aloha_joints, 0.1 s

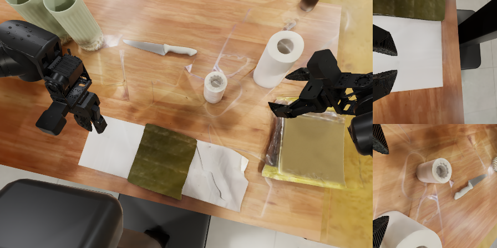R joints 76 -103 -69 -95 -53 20 52, 494 -324 180, 25 59 -77, 92 -39 0, 95. L joints 73 127 57 -110 4 -43 -74, 273 197 118, -34 1 -94, 7 100 -1, 25. Camera 184 -157 853, 22 9 -97, 22 -97 -4
[1.280, 2.212, 0.997, -1.920, 0.070, -0.750, -1.297, 0.27, 1.331, -1.796, -1.204, -1.654, -0.929, 0.345, 0.914, 1.00]

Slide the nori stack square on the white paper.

[1.271, 2.194, 0.992, -1.906, 0.070, -0.778, -1.309, 0.28, 1.331, -1.796, -1.204, -1.654, -0.929, 0.345, 0.914, 1.00]
